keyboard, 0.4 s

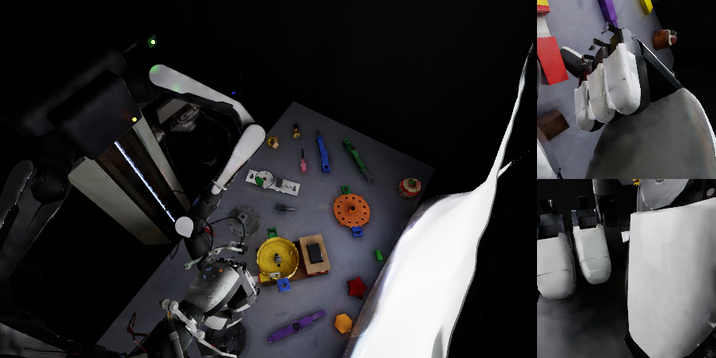R -51 661 87, 46 89 2, -40 23 -89, 43, tips 9 103 79, 8 36 85, 20 75 15, 38 74 5, 55 71 -2. L -64 892 163, 48 87 9, 19 -1 -98, 16, tips 24 -91 73, 22 -47 75, 18 -72 14, 37 -71 3, 52 -70 -7. Camera 951, 0 87 49, 100 0 0

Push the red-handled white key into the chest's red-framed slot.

R> z7 L> d6 x16
